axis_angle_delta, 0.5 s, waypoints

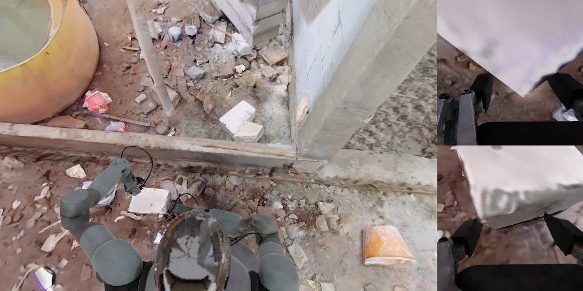R 314 263 70, 23 69 -69, 95 -31 0, 78. L 397 439 76, -9 -7 -99, -63 78 0, 66. Camera 44 -38 1574, 41 3 -91, 8 -100 1

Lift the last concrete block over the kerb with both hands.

right position: 0.4 1.4 1.4; rotation: 0.94 -0.35 0.02 1.9; gripper: 7.0
left position: -0.3 -1.5 -0.3; rotation: -0.78 0.49 -0.40 1.6; gripper: 4.9
